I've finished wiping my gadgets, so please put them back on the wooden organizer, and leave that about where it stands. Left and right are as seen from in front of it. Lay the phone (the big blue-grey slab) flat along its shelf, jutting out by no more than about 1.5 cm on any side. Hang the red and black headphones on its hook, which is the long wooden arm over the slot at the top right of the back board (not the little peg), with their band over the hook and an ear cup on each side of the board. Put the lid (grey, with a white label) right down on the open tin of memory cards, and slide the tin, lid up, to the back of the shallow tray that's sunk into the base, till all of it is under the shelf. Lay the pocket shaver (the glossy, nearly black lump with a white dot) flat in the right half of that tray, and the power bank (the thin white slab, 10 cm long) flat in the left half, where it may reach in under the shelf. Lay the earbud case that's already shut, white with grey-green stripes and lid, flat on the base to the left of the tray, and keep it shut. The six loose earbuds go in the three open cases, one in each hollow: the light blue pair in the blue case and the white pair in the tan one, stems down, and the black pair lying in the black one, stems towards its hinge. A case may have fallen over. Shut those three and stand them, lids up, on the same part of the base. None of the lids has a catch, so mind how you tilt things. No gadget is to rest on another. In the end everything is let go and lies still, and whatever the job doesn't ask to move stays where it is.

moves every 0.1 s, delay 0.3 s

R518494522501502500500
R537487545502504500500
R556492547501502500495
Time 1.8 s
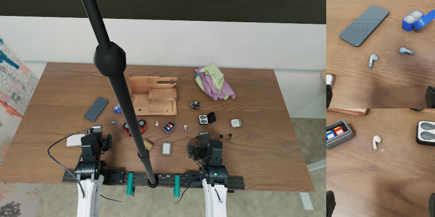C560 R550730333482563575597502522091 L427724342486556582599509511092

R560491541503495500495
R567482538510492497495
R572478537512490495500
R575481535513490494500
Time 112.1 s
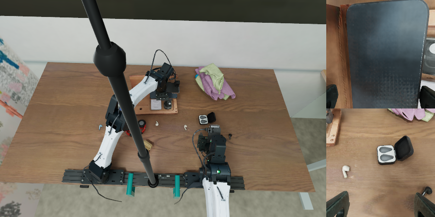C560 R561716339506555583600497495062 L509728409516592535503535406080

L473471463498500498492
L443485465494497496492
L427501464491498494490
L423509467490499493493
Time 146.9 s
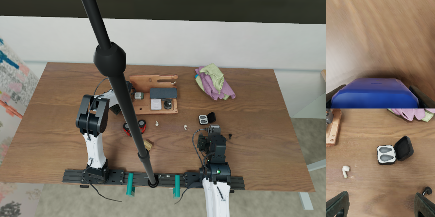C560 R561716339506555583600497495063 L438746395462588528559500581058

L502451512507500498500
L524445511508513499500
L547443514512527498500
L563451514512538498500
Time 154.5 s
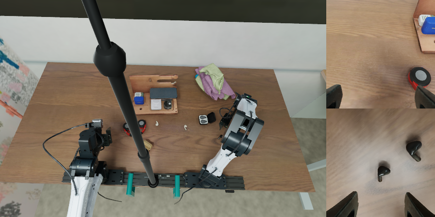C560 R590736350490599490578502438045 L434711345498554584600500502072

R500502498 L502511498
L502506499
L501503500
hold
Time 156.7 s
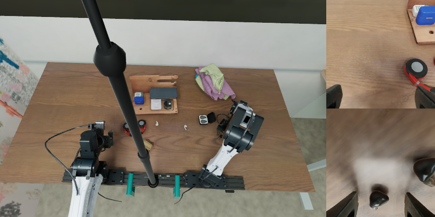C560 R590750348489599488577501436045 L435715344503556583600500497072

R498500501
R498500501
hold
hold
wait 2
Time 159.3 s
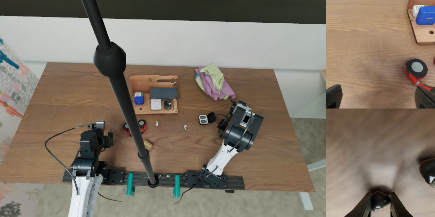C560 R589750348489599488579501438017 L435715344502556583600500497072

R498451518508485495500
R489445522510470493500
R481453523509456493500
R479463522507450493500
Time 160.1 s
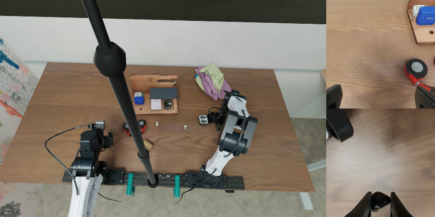C560 R582735353497599488597500476017 L435715344502556583600500497072

R486474528506445492500
R487477529506444492500
R488482529505444493500
R489486530504443493500
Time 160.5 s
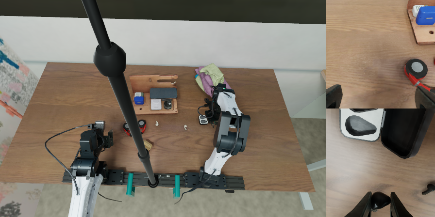C560 R575731360508599492595495530017 L435715344502556583600500497072

R490488531503443493500
R490490531502442492500
R490495529501442493500
R490500527500442494500
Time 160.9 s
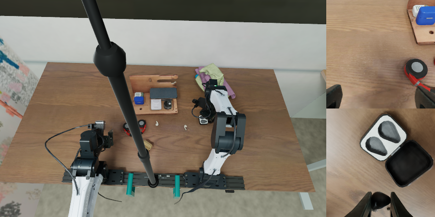C560 R571729368515599501565489576017 L435715344502556583600500497072

R501512522499444493500
R511524518498447493500
R499531503492459494500
R486536491487470496500
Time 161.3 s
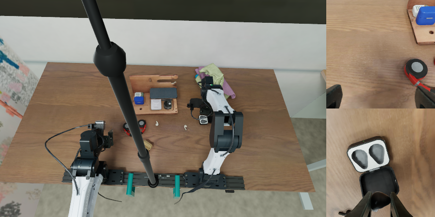C560 R568729378517598514514484598017 L435715344502556583600500497072

R484523492490482499500
R489511495495490500500
R495503497498495501500
R497501497499497501500
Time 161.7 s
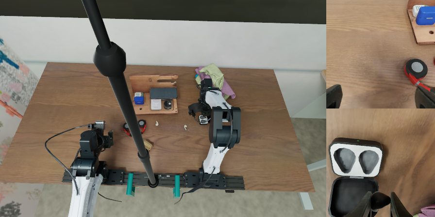C560 R568738381517597514476490597017 L435715344502556583600500497072

R498501497
R498501497
R498501497
R498501498
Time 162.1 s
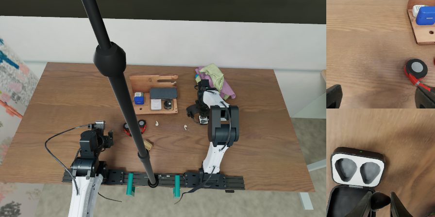C560 R567739381517598513471492595017 L435715344502556583600500497072

R498500499
hold
hold
hold
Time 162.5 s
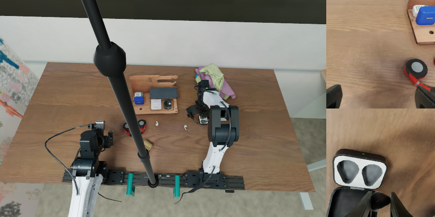C560 R566740380516598512470493595017 L435715344502556583600500497072

hold
R500504499499500500500
R500508497497500500500
R500511497496500500500
R500513496496500500500
R501514496495500500500
R500512497496500499500
R500512497496500499500
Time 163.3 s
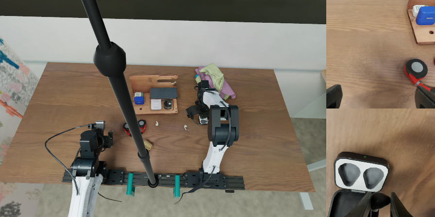C560 R566741380516598511470494595017 L435715344502556583600500497072

R501512497496500499500
R501511497497500499500
R501509498
R501506499
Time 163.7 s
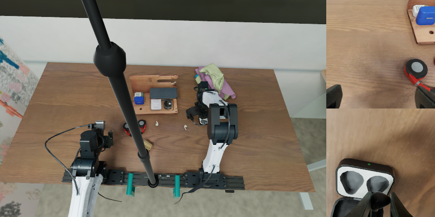C560 R566744379516598508469497595017 L435715344502556583600500497072

R501505500
R501505500
R501505500
R501504500
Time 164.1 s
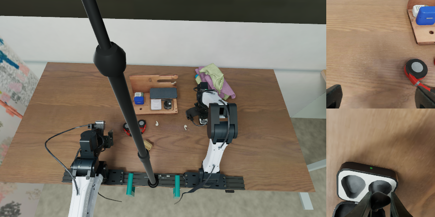C560 R566745378516599507469498595017 L435715344502556583600500497072

R501502501
hold
hold
hold
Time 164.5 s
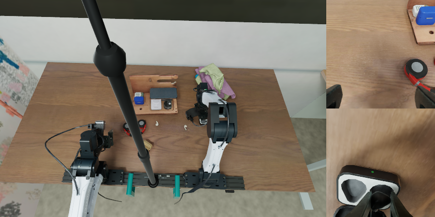C560 R566746378516599505470500595017 L435715344502556583600500497072

hold
hold
R500499501500500500514
R500499501500500500508
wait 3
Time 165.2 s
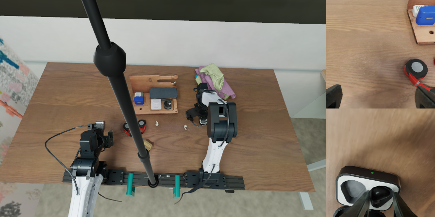C560 R566746378516599505470500595025 L435715344502556583600500497072

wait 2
R500482508504500500500
R500466514507500500500
R500459514507500500500
R500456510507500500500
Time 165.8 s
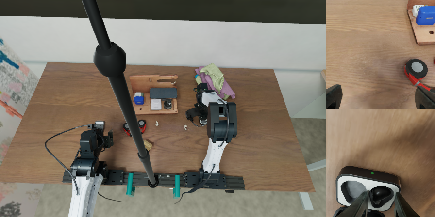C560 R566746378516599505470500595025 L435715344502556583600500497072

R517449497506518499500
R534442486505537498500
R544453482504551496506
R547468484503558494506
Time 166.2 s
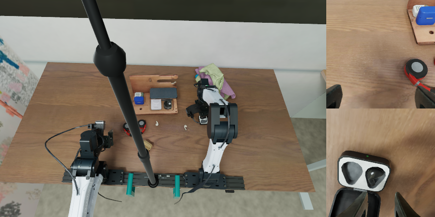C560 R566737378516599504471501596025 L435715344502556583600500497072

R544480482502559494507
R542484482501560494500
R542491482501561494505
R541496482500561494500
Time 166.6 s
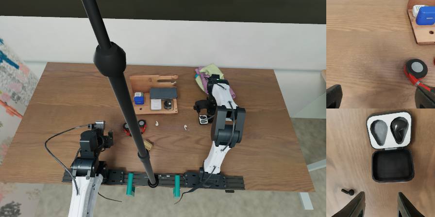C560 R578727371518598493515504599031 L435715344502556583600500497072

R540501481500561494505
R540504481500561494500
R537518475498559494506
R533532469496556494500
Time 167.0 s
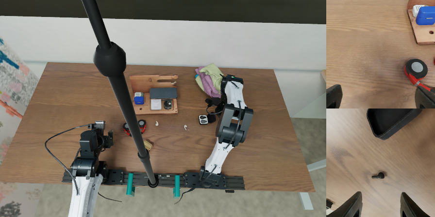C560 R591724363515597479568505573037 L435715344502556583600500497072

R519536476497539496500
R505535482497523499500
R496521490499511500500
R495510493499506501500
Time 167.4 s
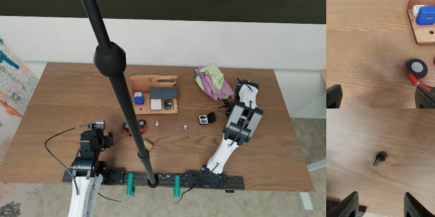C560 R603730355507595469597501524043 L435715344502556583600500497072

R495505495500504502500
R496504496500504502500
R496504496500503502500
R496504496500503502500
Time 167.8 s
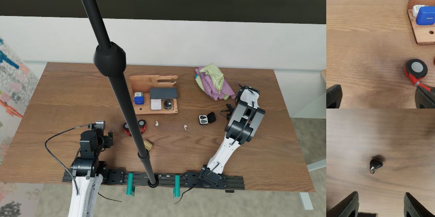C560 R604736352505594467599499513043 L435715344502556583600500497072

R496503496
R497501498
hold
hold
